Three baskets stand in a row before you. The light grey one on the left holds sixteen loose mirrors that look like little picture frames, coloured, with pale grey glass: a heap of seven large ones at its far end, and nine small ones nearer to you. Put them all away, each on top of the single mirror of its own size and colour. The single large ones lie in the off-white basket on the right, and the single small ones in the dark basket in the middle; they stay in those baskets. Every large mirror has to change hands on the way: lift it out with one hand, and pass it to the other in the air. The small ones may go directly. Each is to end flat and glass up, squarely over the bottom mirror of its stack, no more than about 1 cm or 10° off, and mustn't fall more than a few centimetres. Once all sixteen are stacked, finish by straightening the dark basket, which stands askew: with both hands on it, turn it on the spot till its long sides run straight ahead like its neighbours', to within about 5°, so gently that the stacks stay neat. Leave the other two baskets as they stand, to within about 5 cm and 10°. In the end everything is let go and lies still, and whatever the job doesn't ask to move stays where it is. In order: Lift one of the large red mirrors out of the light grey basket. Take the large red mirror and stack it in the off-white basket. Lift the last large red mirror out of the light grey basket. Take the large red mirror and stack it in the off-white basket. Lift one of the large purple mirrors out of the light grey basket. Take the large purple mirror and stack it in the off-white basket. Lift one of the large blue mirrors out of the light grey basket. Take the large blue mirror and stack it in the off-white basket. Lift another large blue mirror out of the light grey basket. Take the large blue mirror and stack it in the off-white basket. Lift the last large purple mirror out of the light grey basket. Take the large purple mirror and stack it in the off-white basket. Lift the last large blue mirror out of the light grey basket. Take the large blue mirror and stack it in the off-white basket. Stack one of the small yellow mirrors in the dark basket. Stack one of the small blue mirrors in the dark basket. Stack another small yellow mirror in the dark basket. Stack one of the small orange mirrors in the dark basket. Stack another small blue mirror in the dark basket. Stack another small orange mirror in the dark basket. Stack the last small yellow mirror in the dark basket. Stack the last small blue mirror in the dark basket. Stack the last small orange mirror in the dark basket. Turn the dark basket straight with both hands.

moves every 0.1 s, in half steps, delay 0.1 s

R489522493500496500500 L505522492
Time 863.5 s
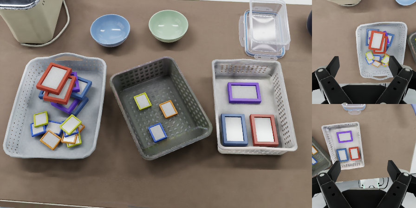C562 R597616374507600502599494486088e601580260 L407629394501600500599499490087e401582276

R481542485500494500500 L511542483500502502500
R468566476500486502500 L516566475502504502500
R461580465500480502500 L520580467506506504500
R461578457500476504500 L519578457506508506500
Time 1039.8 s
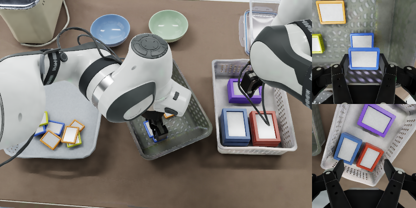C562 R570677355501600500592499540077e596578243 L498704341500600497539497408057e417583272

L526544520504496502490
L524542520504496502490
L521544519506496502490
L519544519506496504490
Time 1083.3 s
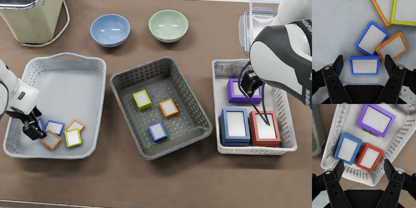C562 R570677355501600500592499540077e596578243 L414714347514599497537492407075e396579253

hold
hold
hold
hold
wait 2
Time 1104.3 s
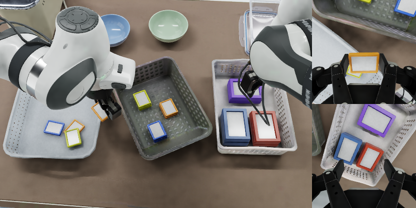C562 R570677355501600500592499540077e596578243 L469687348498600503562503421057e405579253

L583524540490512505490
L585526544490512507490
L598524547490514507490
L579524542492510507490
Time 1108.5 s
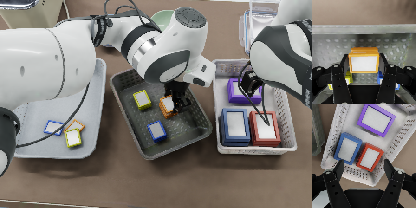C562 R570677355501600500592499540077e596578243 L511709364493600496540499408057e430597296

L491500493
L494502494
L496502496
hold
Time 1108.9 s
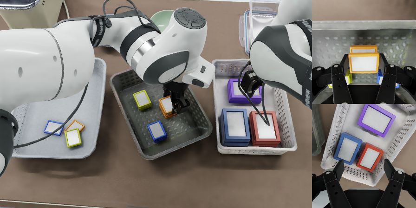C562 R570677355501600500592499540077e596578243 L510709363492600496540499408057e429597295

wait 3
L504514504
L506528506
L508528505
L511524507
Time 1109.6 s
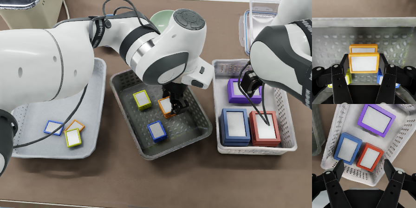C562 R570677355501600500592499540077e596578243 L509710362491600495540499408057e429597295

L515520509502500498514
L515518509502500498513
L515518509502500498513
L517518509502500498507
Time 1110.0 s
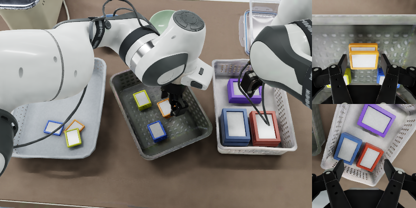C562 R570677355501600500592499540077e596578243 L509710362491599495540499408071e429597295

L515516509
L513512509
L509506507
L507500508
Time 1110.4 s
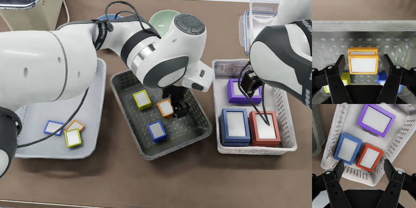C562 R570677355501600500592499540077e596578243 L510713363492600496540500408070e430598296

L504468506
L502440502
L488412495500482500500
L469390482498468500500
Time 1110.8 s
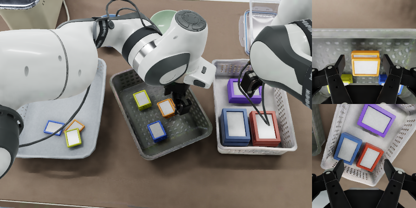C562 R570677355501600500592499540077e596578243 L512709365493600497542501409070e429597295

L441388466498454498500
L418392454496450496500
L398420443496450496486
L383448434496450496486
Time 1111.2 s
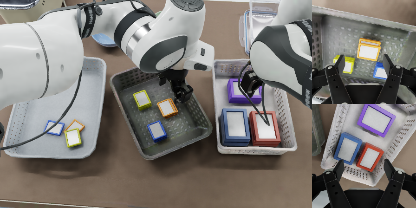C562 R570677355501600500592499540077e596578243 L506694366494600498561502421070e425592289

L399472435494460496486
L399486433496460496500
L403494435498458494500
L416498442497464492500
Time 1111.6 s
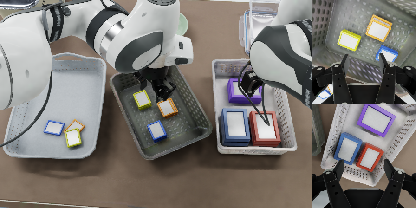C562 R570677355501600500592499540077e596578243 L493691361494600497576503435056e418586280

L410496440499462492500
L404494441499460492500
L416492444499464492500
L410492442501462492500
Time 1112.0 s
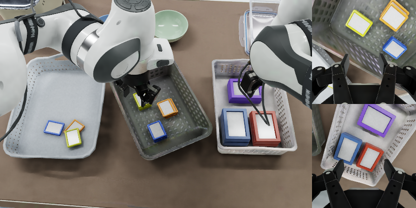C562 R570677355501600500592499540077e596578243 L482692357496600497587502450056e413582272

L406492441502458494500
L418494444502464494500
L412494442502462494500
L408494442501458492500
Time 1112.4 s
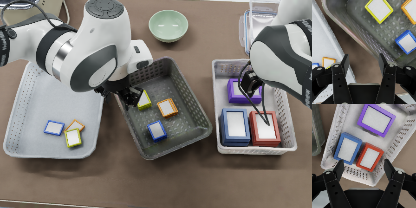C562 R570677355501600500592499540077e596578243 L471691353497600498594502466056e408580263

L420496446501462492500
L414496444503460492500
L410498442504458494500
L420498446504464494500
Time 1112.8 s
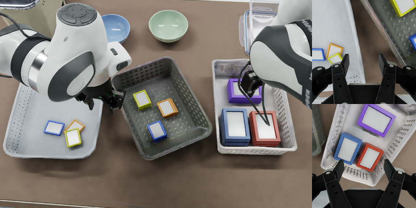C562 R570677355501600500592499540077e596578243 L460691349497600498599502485056e404579254

L416506446504462494500
L412514444504458494500
L424516449504462494500
L428532451504462494500
